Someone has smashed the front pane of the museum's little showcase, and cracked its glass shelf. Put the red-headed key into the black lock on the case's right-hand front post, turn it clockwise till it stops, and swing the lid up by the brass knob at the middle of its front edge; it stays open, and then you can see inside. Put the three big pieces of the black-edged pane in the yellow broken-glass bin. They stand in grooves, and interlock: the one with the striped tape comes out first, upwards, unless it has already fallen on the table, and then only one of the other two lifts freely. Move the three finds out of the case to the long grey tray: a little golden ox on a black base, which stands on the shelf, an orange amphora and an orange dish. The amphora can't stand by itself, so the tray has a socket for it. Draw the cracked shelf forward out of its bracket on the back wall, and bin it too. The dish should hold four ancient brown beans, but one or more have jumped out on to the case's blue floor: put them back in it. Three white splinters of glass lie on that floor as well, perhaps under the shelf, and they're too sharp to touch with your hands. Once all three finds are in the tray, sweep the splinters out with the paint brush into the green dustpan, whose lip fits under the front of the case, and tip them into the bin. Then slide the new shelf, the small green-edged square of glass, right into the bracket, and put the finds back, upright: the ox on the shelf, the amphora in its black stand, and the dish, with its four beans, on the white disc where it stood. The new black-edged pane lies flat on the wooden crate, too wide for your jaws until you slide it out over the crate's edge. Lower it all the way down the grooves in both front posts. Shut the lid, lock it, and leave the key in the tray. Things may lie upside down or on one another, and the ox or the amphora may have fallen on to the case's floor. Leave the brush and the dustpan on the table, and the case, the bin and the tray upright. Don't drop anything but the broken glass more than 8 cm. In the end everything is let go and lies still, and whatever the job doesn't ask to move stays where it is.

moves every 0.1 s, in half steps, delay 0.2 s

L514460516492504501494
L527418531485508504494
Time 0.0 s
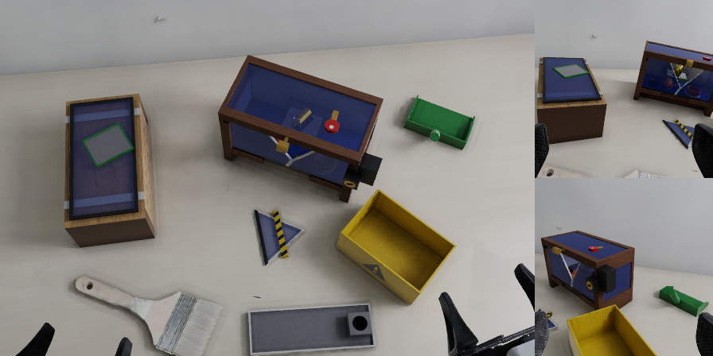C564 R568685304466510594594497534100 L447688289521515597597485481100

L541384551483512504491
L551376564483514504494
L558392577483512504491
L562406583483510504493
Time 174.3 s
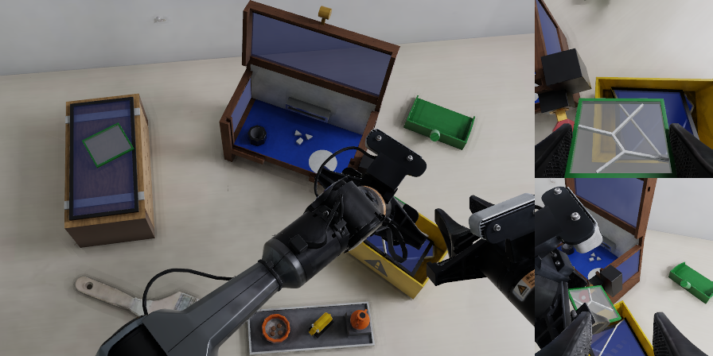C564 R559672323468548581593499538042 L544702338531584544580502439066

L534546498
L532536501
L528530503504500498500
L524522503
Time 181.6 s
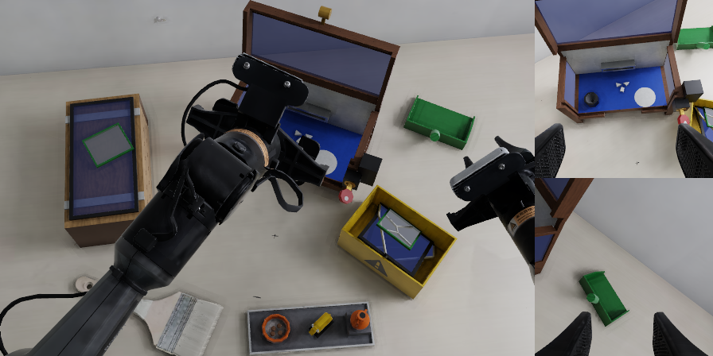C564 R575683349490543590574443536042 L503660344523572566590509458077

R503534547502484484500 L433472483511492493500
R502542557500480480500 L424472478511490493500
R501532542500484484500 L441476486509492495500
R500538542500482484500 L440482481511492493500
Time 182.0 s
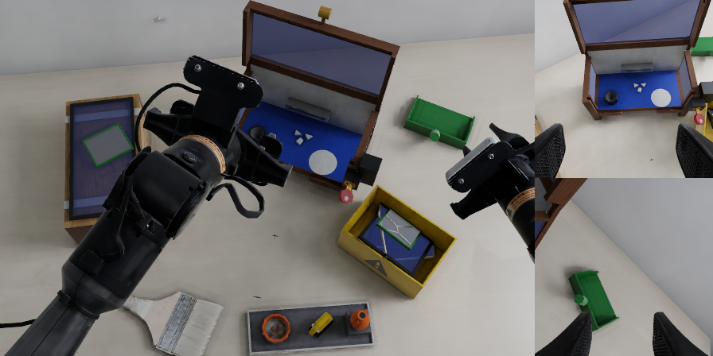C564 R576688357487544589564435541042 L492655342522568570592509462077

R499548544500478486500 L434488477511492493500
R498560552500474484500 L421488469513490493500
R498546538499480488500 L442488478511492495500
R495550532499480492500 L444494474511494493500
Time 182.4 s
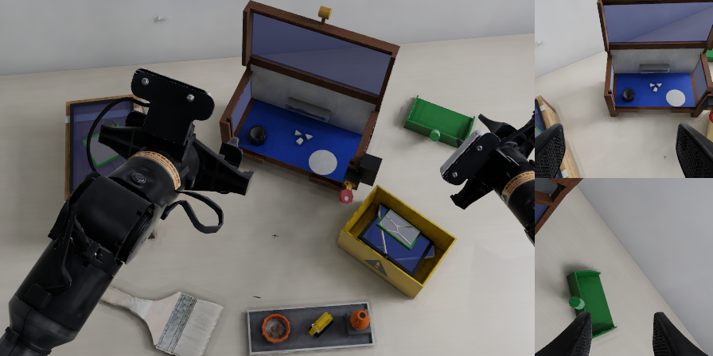C564 R577695364481546587554431548042 L481652338520564574594508468077

R494558534499478494500 L439502467511492493500
R494572538497474494500 L428508460511490493500
R495556526497480494500 L447504470509494493500
R496550520498482496500 L449510468509494493500
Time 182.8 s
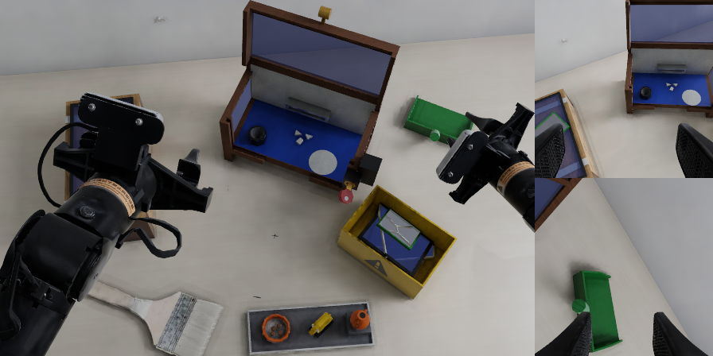C564 R576704371474548583544429555042 L470651333517559579596508473077

R494550515498482498500 L448518460511494493500
R496558518498480498500 L441524453511492491500
R497544512498484498500 L455518465509494493500
R495540508498486500500 L462524464509494493500
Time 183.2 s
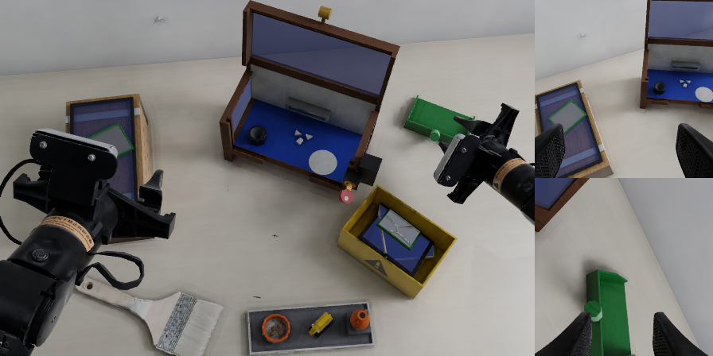C564 R575714374466550579537429561042 L461653327515555582597507477077

R495538506498486500500 L462534458509494493500
R495542506498486502500 L457544451509492493500
R498534504498490500500 L468534462509494493500
R500520502500494500500 L477532469507496495500
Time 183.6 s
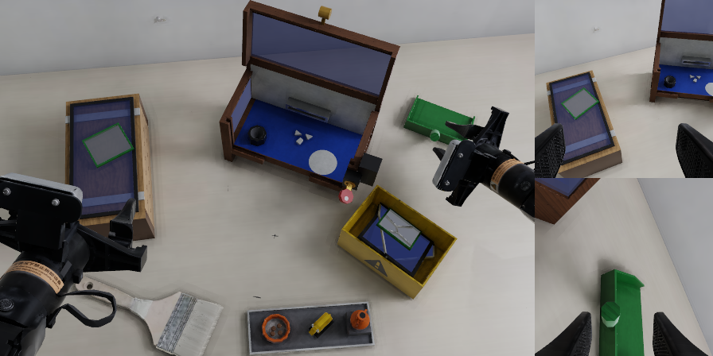C564 R575721376460552576531430564042 L453658319513552585598505481077

R500508500 L485530474507498495500
L489530475504498496500
L490526479504498496500
L492520483504496496500
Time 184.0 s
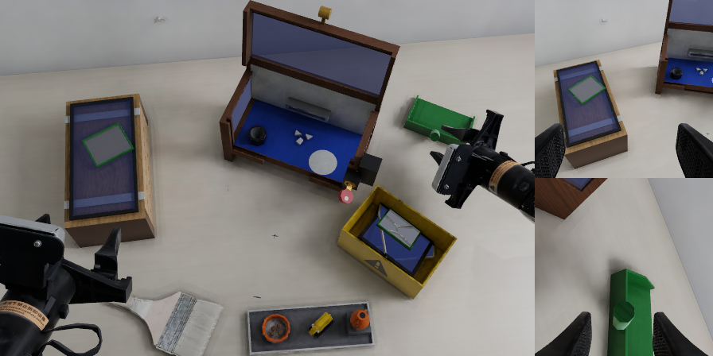C564 R574724376458552574529430565042 L449664314512549586599504483077

L491518487504496496500
L493516489505496494500
L493514491504498496500
L495514491
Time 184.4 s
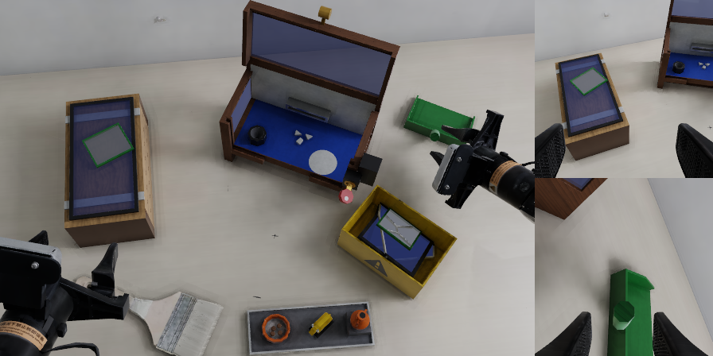C564 R574724376457552574529430565042 L448667311512549587599504484077

L495514491
L497510494
L496506496
hold
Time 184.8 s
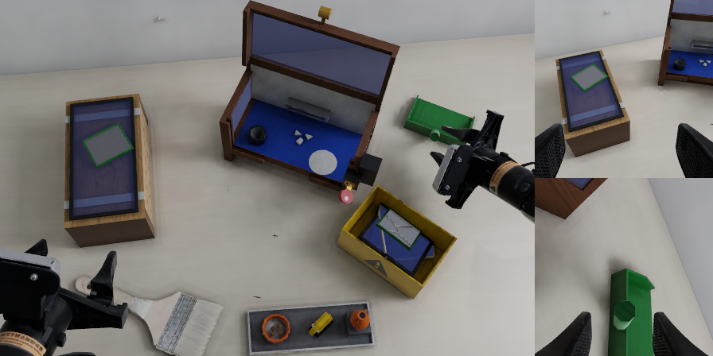C564 R574724376457552574529430565042 L447670309512548587599504485077

hold
hold
hold
hold
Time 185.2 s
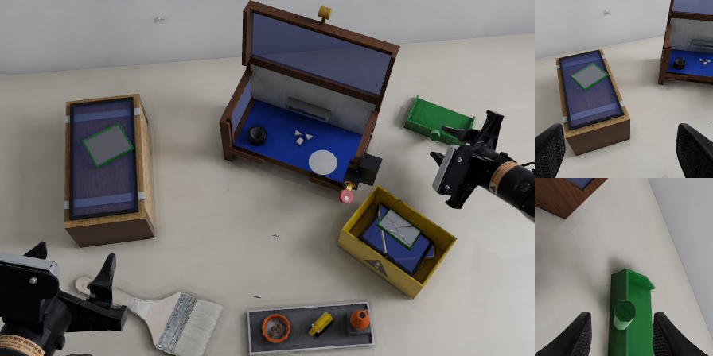C564 R574724376457552574529430565042 L447670309512548587599504485077

hold
hold
hold
hold
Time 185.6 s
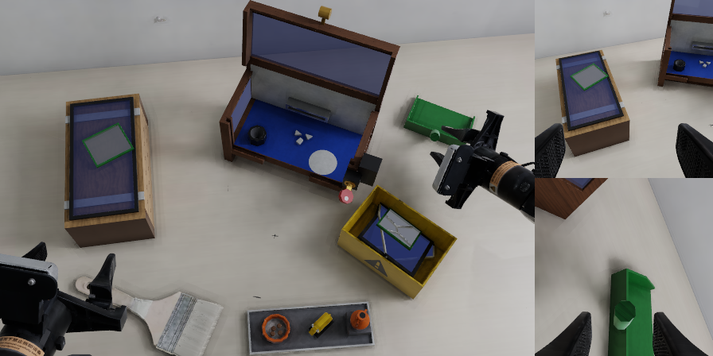C564 R574724376457552574529430565042 L447670309512547588599503485077

R497510512
R496518522
R493520525
R495516526
R494510519
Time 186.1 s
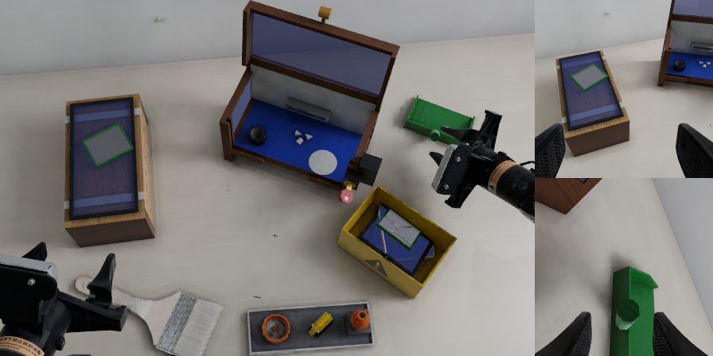C564 R575726378457552574528430566042 L447670309512547588599503485077

R494508517
R494506517
R494506517
R494508517
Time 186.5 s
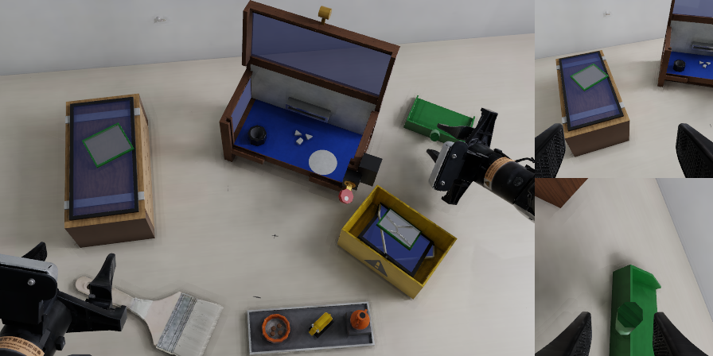C564 R574729380457552574528430566042 L447670309512547588599503485077

R496508518
R497506512
R497500508
R497498506
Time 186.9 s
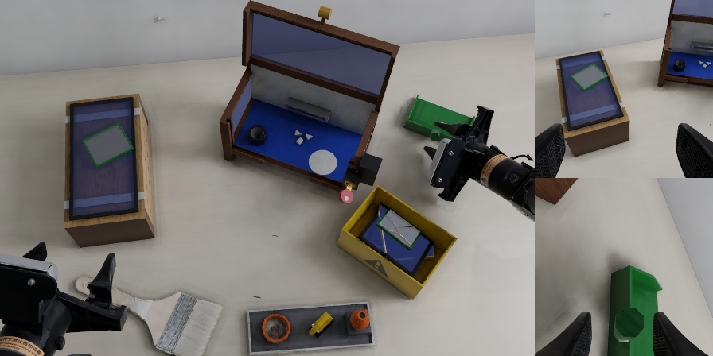C564 R574731383457552574528430566042 L447670309512547588599503485077

R497498506
R498498504
R498498504
R498498504
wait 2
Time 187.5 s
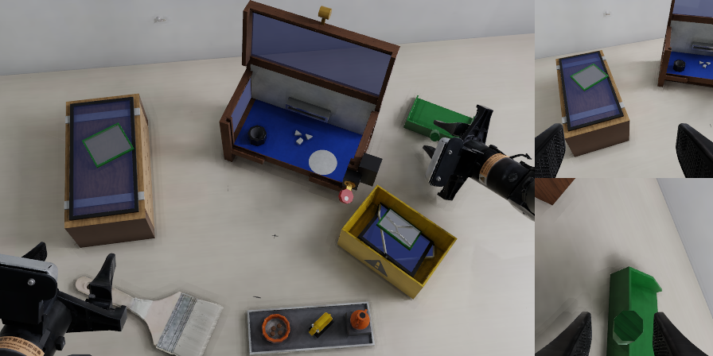C564 R574731383457552574529430566042 L447670309512547588599503485077

hold
hold
hold
R500500500498500500460
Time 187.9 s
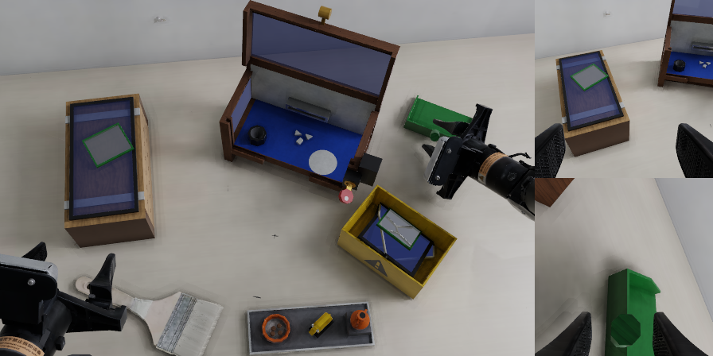C564 R573730383457552574529430565042 L447670309512547588599503485077

R500500500498500500460
R500500498500500502474
R498500498500498500486
R498498498500498500486
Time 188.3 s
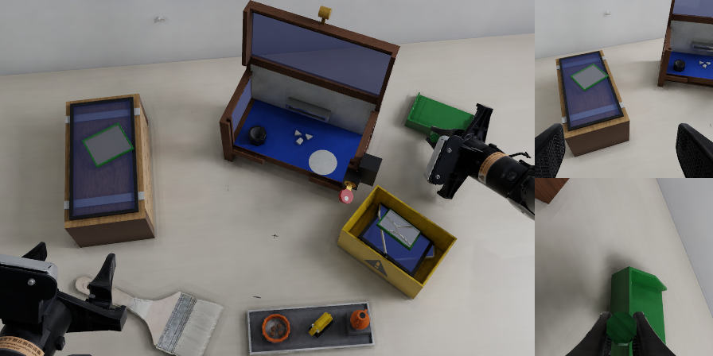C564 R574731384458552574529431566015 L447670309512547588599503485077

R498498498500498500486
hold
hold
hold
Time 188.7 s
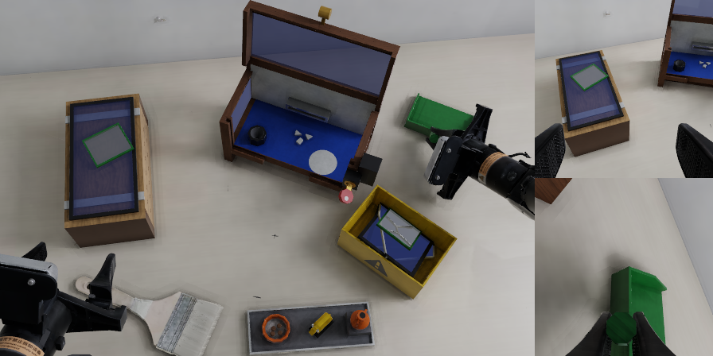C564 R574731383458553574529431566015 L447670309512547588599503485077

hold
R498466500
R498436500502502500490
R498402498507508489490
R496382498512516479490
R485376486513520473490
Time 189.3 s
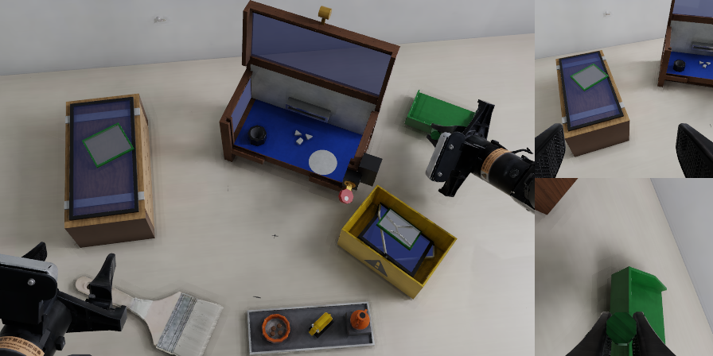C564 R573725383458552574529430566015 L447670309512547588599503485077

R480374476513522473490
R471382455510520479490
R464388440508518483490
R456406421503514490490
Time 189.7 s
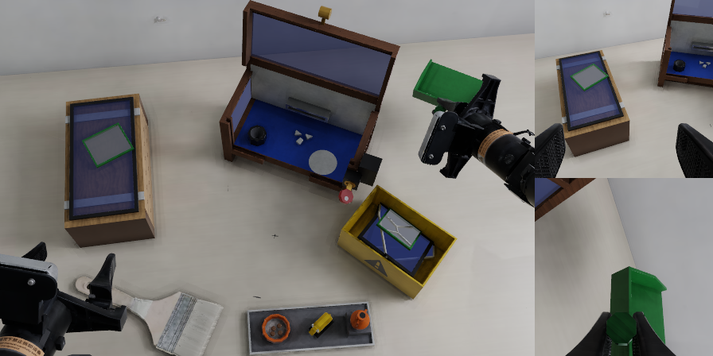C564 R570704381471550582524421557015 L447670309512547588599503485077

R453418409500512496490
R455442411496506500490
R461462417494502503490
R464474422491500505490
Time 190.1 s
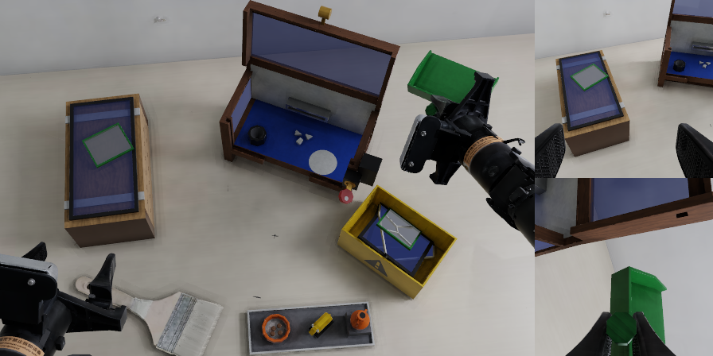C564 R561686369479548585521417552015 L447670309512547588599503485077

R478486443492498503490
R472492445492494503490
R462496438489490505490
R456496427487490507490
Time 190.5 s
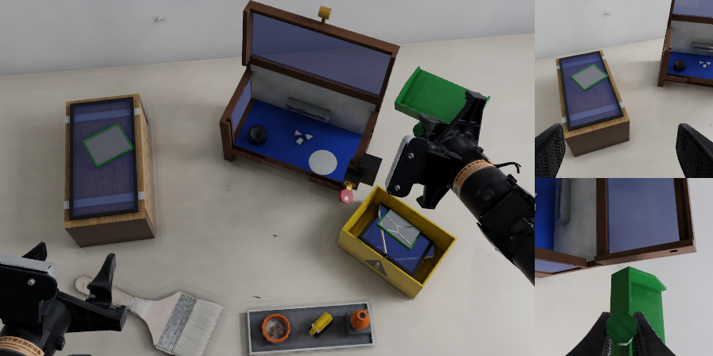C564 R555681358477549584524419554015 L447670309512547588599503485077

R464498442491492505490
R462502444491490507490
R454508441489486509490
R447510432487482511490
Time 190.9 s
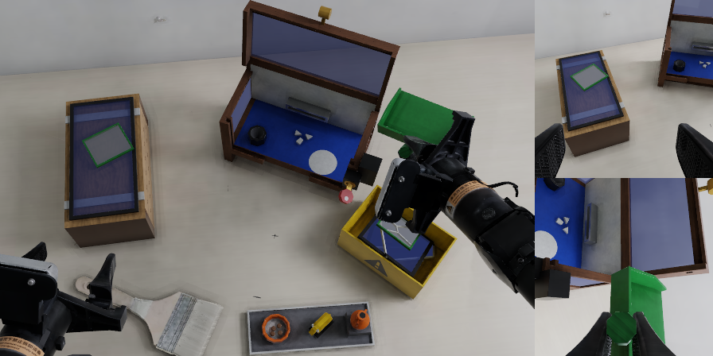C564 R548679348471552580523422558015 L447670309512547588599503485077

R457508447489486507490
R453512451491486509490
R445514450489484511490
R434516443489480513490
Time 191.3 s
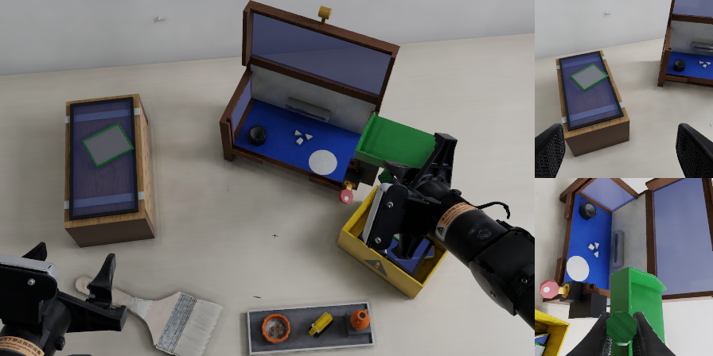C564 R540680339462554575522427564015 L447670309512547588599503485077

R448510458491484511490
R445514466493484509490
R435518471493484511490
R423526470493484513490
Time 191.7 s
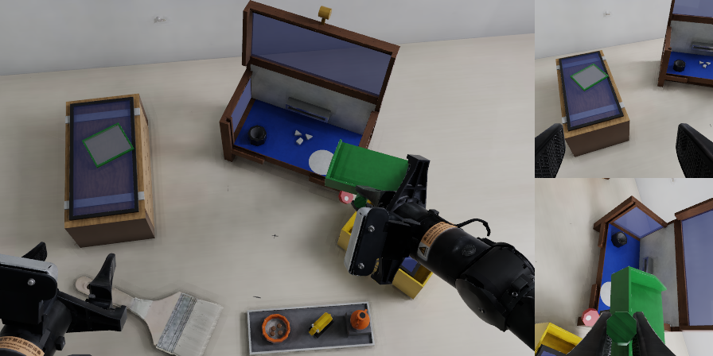C564 R531683332452556567520432571015 L447670309512547588599503485077

R440524477493488509490
R441532492495492510490
R436540501495494510490
R427548506495496510490
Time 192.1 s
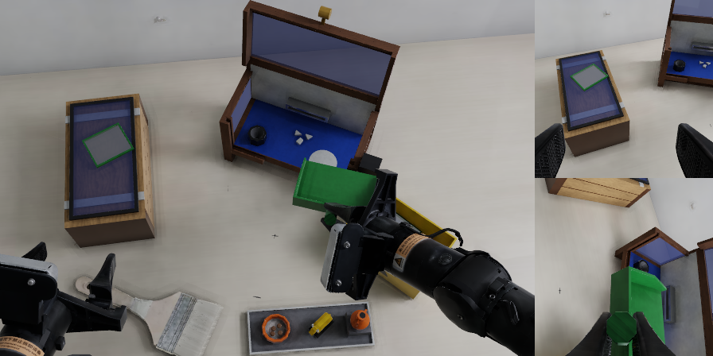C564 R521686327444556561517436575015 L447670309512547588599503485077

R445536502497498508490
R452538513499502506490
R451546523502506504490
R446558530504506500490
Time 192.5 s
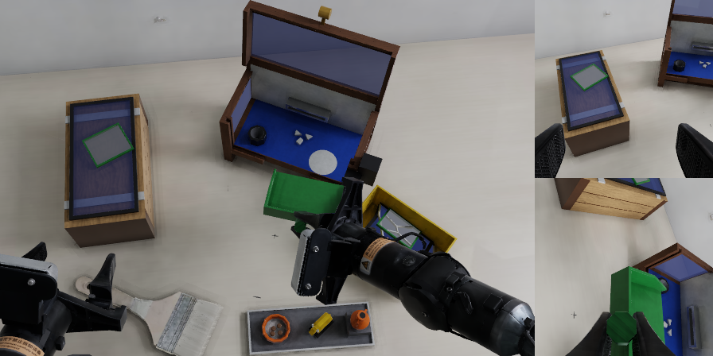C564 R511693327440555558518439577015 L447670309512547588599503485077

R463540524504506500490
R473542529506508501490
R476550536508508499490
R476556538508510497490
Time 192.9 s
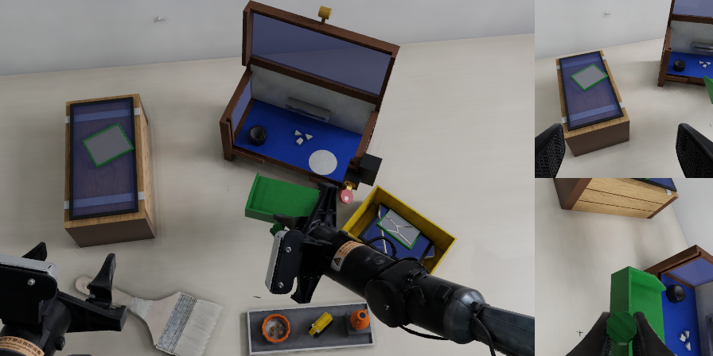C564 R505703330441556559520439577015 L447670309512547588599503485077

R480562538509512495490
R482566540511512495490
R486560539511510495490
R490558541511510495490
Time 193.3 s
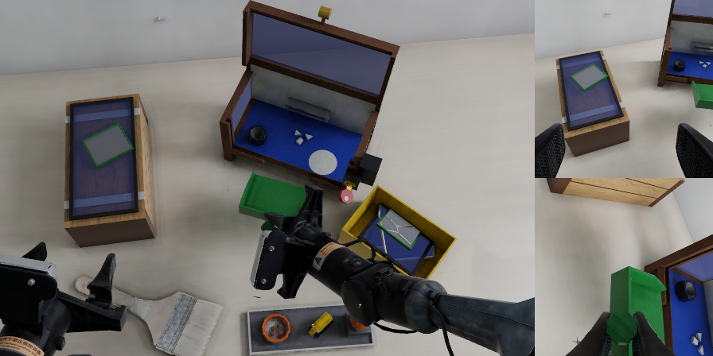C564 R501713336446555564522437574015 L447670309512547588599503485077

R492552539510510497490
R494548538508510497490
R495530526506508499490
R501520526504504500490
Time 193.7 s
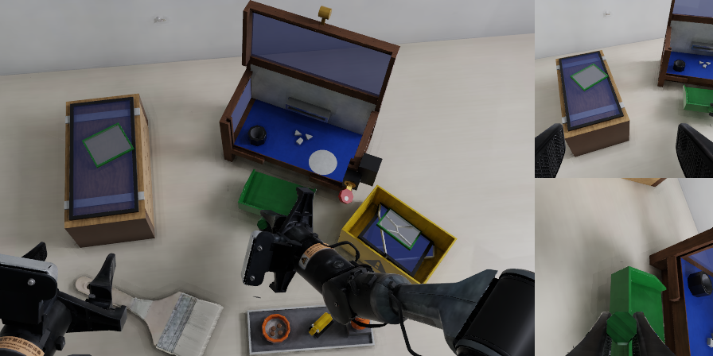C564 R500724341451554568523433570015 L447670309512547588599503485077

R505514529
R505512529
R507510527
R506506521
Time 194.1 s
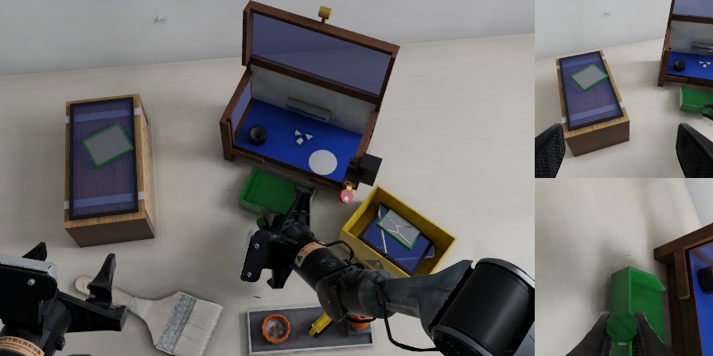C564 R500729344453554570524432569015 L447670309512547588599503485077

R504504519
R504502521
R506502521
R506504521
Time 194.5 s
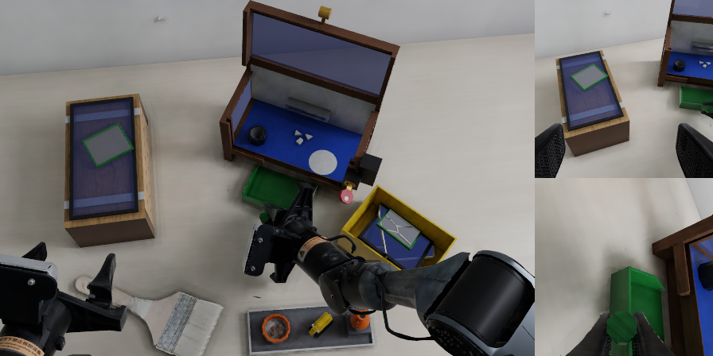C564 R501730347453554570524432569015 L447670309512547588599503485077

R506504519
R505504513
R503504508
R501504506
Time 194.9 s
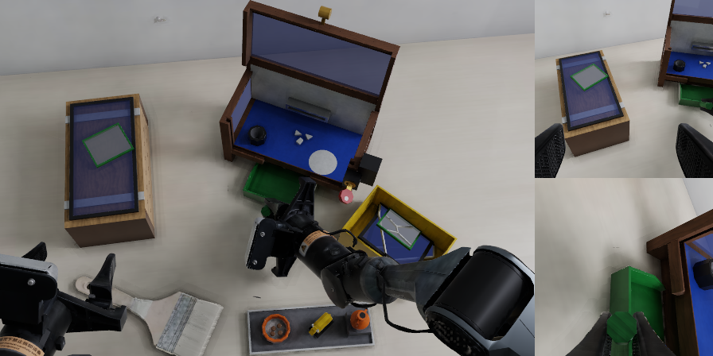C564 R502730349453553570524431569015 L447670309512547588599503485077

R501504506
R503504506
R504504504
R504504504
R502504502
hold
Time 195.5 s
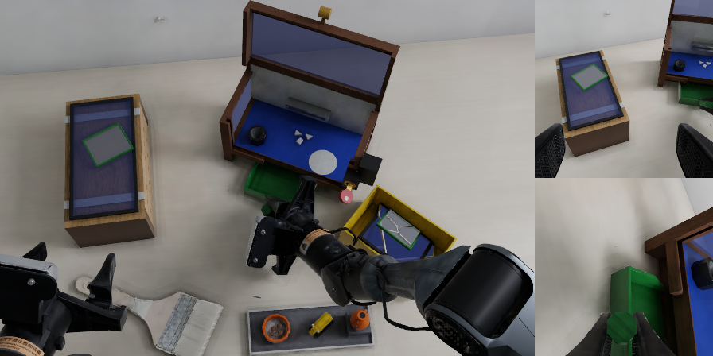C564 R502730350453553570524431568015 L447670309512547588599503485077

hold
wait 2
R500502498500500500517
R500502498500500500517
R500502498500500500513
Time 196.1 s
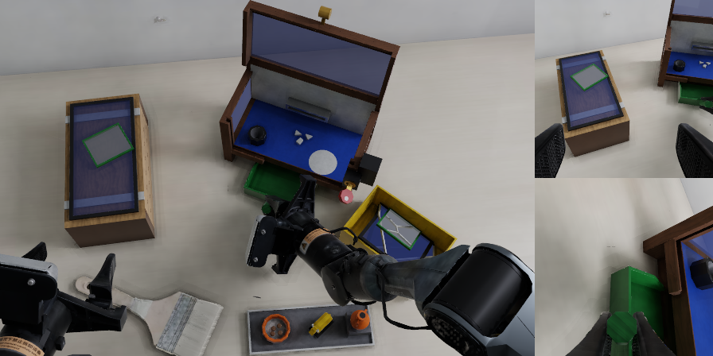C564 R502730351453553571525431568016 L447670309512547588599503485077

hold
R500496500
hold
hold
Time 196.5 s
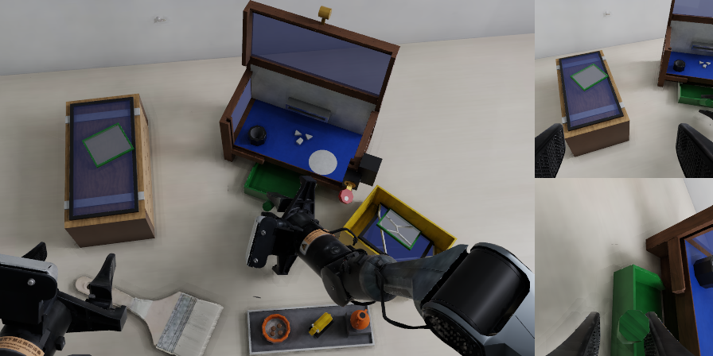C564 R502731350453553570524431568030 L447670309512547588599503485077

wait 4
R504478478 L499518510489492491500
R509458457 L498536518476486481500
R506460460 L498530516478486484500
R514454467495502506500 L498536518474486483495
